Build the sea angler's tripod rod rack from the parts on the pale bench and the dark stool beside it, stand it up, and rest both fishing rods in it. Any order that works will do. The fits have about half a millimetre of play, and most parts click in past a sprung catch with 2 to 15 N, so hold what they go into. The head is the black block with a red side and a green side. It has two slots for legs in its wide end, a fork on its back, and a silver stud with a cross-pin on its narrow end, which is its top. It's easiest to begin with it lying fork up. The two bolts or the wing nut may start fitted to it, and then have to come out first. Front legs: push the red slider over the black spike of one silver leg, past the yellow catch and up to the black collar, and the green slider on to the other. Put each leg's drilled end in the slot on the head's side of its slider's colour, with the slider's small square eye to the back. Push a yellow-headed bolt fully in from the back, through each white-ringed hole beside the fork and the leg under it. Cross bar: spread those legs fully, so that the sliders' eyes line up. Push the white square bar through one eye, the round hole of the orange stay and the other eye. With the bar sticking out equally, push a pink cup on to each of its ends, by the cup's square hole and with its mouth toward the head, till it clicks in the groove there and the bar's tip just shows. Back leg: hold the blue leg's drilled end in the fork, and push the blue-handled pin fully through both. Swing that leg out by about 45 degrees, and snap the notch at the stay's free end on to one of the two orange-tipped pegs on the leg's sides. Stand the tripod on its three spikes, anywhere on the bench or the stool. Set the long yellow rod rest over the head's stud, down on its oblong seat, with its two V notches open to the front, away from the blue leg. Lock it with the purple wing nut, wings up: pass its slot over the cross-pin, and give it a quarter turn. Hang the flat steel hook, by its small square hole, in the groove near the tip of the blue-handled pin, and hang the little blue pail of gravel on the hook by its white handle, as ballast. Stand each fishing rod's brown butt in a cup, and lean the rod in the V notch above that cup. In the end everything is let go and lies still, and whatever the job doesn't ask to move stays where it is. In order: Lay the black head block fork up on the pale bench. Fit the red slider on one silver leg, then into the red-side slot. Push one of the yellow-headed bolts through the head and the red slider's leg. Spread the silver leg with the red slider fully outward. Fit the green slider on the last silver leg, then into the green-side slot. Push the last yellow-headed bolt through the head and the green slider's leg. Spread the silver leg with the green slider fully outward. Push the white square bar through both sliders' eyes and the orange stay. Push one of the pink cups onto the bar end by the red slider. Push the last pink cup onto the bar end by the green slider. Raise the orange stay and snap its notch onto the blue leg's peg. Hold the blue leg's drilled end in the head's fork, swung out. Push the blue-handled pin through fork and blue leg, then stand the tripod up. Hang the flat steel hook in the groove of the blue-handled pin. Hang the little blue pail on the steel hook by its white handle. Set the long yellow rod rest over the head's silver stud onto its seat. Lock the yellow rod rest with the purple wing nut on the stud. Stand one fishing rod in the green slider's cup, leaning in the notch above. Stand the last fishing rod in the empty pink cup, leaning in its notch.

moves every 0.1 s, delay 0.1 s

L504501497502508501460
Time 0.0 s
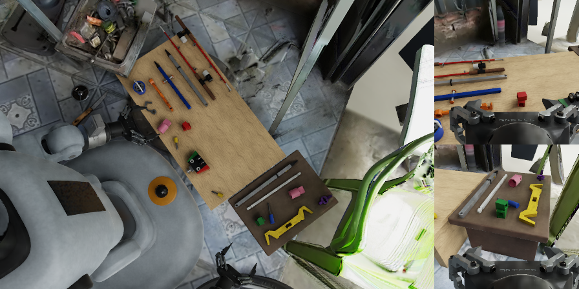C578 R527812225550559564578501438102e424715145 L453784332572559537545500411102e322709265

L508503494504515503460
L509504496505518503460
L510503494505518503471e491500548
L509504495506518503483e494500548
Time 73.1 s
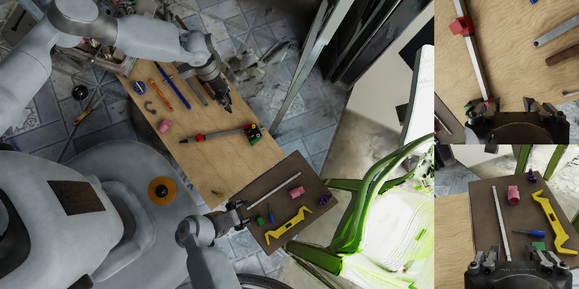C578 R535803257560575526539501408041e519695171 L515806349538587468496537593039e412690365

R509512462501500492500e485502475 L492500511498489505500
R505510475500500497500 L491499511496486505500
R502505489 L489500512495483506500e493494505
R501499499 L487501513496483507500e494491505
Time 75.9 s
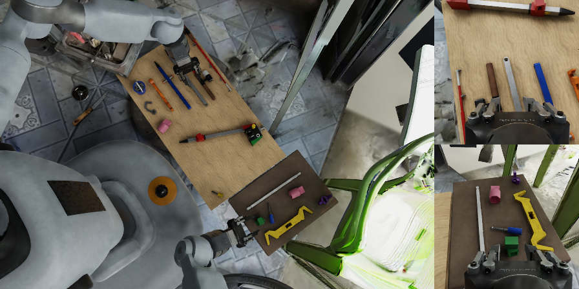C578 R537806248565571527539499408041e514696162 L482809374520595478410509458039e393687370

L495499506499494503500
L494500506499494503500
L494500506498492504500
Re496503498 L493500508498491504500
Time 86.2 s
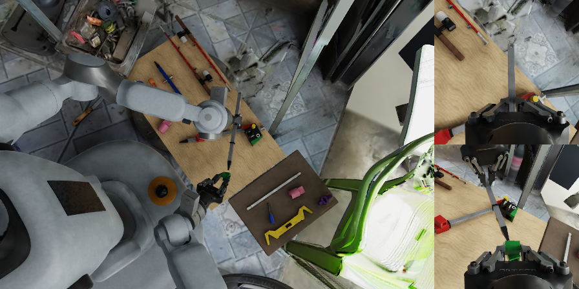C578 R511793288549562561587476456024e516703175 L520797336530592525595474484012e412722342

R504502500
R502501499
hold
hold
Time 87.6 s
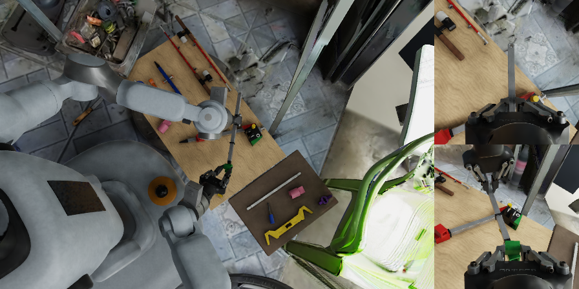C578 R513793296548562562587475457024e517705180 L520797336529592525595474484012e411722342

R502500510
R502500511
R502500512
R502500512
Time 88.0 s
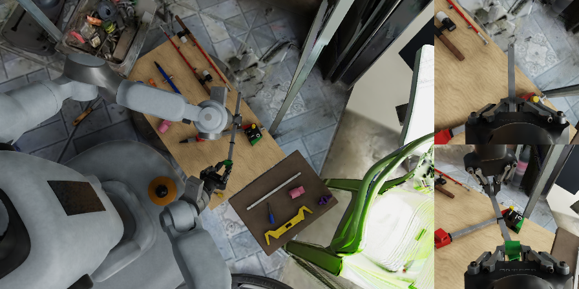C578 R513793299548563562587476457024e517706183 L520797337529592525595474485012e411722342

R503499511 L501500497
R504498512e498504503 L501499496
R502499510e497504503
R502500511
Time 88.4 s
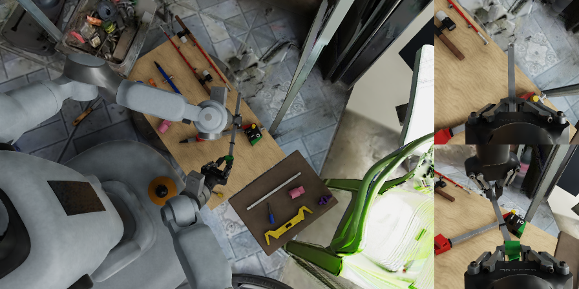C578 R514793303548562562587475458024e517707185 L520797336529592524595474484012e411722342

R502500511501500500490
R502499510
R502499510
R503499512
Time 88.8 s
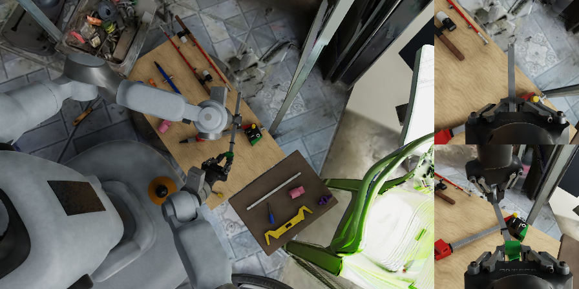C578 R514793306548562562587476457024e516708187 L520797336529592525595474484012e411722342

R503499512
R503499512
R502499510
R502499511
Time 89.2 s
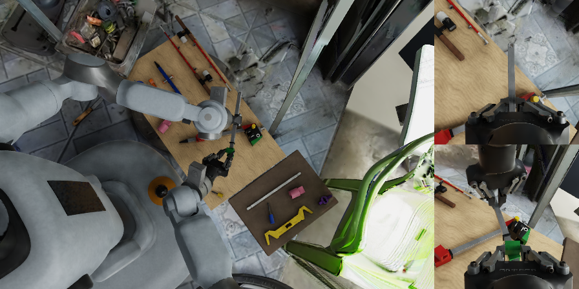C578 R515793310548562562587476457024e516709190 L520797336529592525595474484012e411722342

R502499510
R502499510
R502499510
R502499510
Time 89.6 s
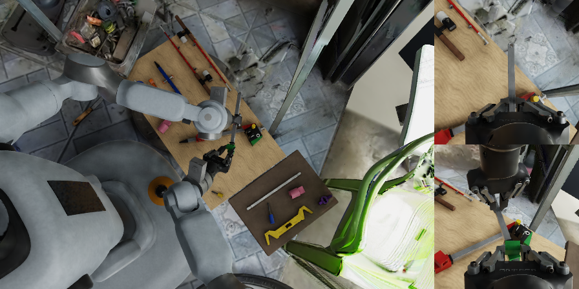C578 R515793313548562562587476457024e516710192 L520797336529592525595474484012e411722342

R502499509
R502498507
R502498506 L501500497
R502497505 L501500496
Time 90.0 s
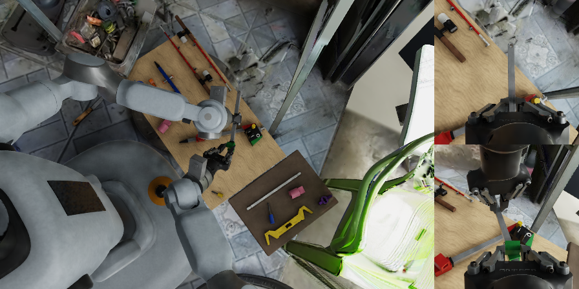C578 R515794314548563562587476458024e516710193 L520797337529592525595474485012e411722342

R502497505 L501500496
R502497505 L501500496
R502497504 L501500496
R502497504 L501500496
R502497505 L501500496
R502498504501500500514 L501500496
R501498503501500500512 L501500496
R501498502500500500510 L501499496
R499501499
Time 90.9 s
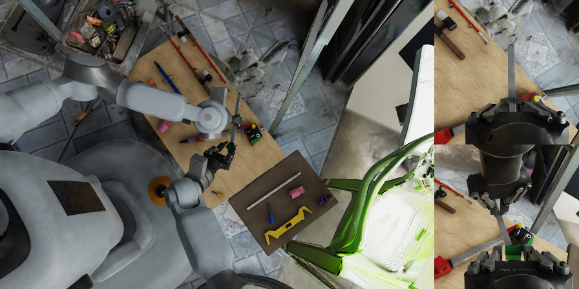C578 R516793314548562562587476458034e516710193 L520797335529592524595474484012e412721342

R493491491 Le503492507
R486482483 Le504491509
R485486481500494501500 L502498505
R487494482499490502500 L502498504
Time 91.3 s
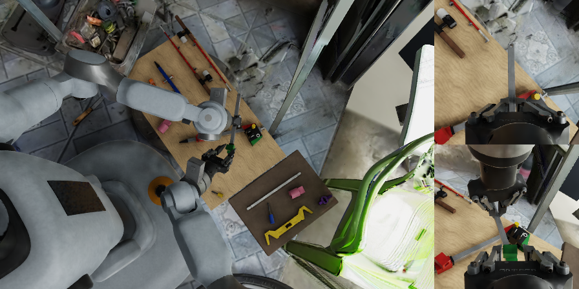C578 R512788310545562564589476460035e518706188 L520797335529593524595474484012e411720344

R497502480497487501500 L495502499500507501490
R498506484497483502500 L489506495500514501490
R502509482496483502500 L485508494500516502490
R504509482496483501500e505476477 L484509491500516503490e488491513
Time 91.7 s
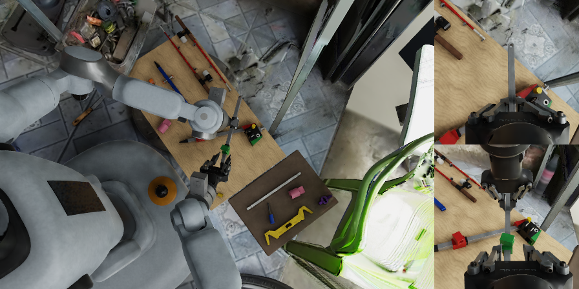C578 R509790303528566570596478483035e521697179 L516800332531593518592476469012e409719346

R505510483496482501500e504479480 L486506484502516503490e495492510
R507511482496483501500 L487504479504517504490
R508510483497484501500 L490503470505516506490
R505511482496484501500 L492502469506514507490
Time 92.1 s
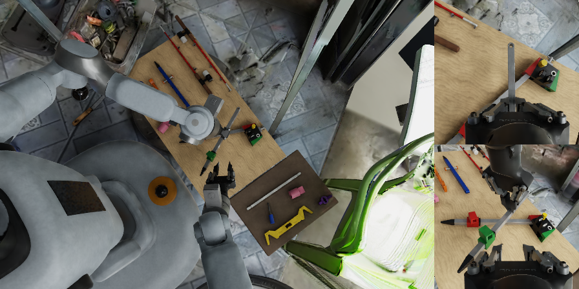C578 R509794297506570571598481510035e523689173 L509803324527595516584485448012e408717348

R506508488497491500500 L498499478503509503490
R506507490498490500500 L500502482503510503490
R500509487497484502500 L500505480505514505490
R508512482496483501500 L503509476504516505490
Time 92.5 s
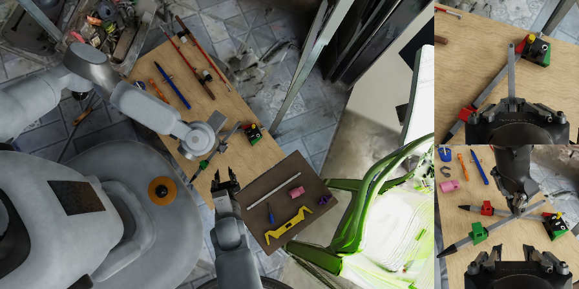C578 R508797291490573568594484531035e525684172 L508804312523596515573493433012e414717346

R509511483496483500500 L506511483504515504490e522493497
R507511483496483501500 L507513491503514504490e521491498
R504510485496482501500e503500509 L508513492503513503490
R505511484496482501500e503503511 L505518498502507502490
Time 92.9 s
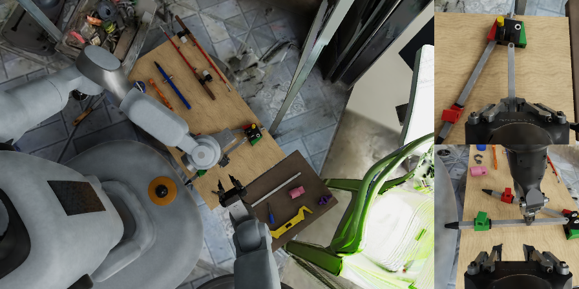C578 R508801284471576559582488556035e527681175 L510809305521597514558499418012e421716344

R505511486497483502500 L504521501501503501490
R505512486496483501500 L501514504
R505512485496483501500 L500505503
R504510487497484501500 L501500502
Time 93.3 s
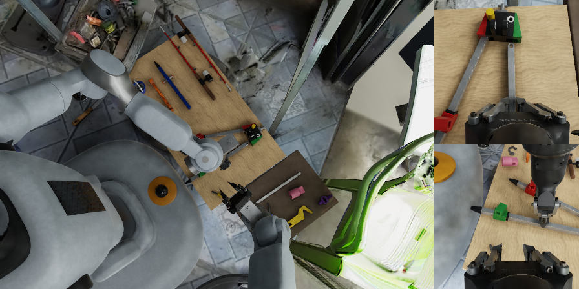C578 R508805277455577546565494575035e529682181 L511815305521597514555500417012e423716342

R505510488497487500500 L502499502
R504508490497489500500 L501500502
R502505495498494500500 Le504494503
R502504497499495500500 Le504494504
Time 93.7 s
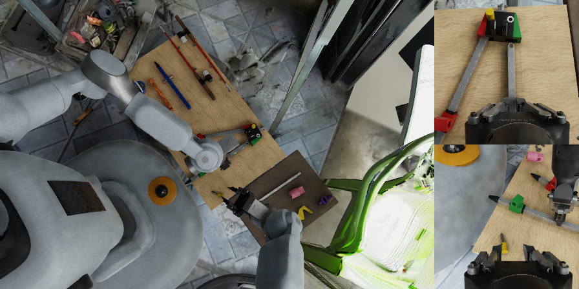C578 R510808274449578536553496584035e530683187 L511815305521597514555500417012e423716342

R500504494499493501500 L501499503
R501505494498493501500 L501499502
R502505494498493501500 L502499502
R501505494498493501500e499508509 L502499502
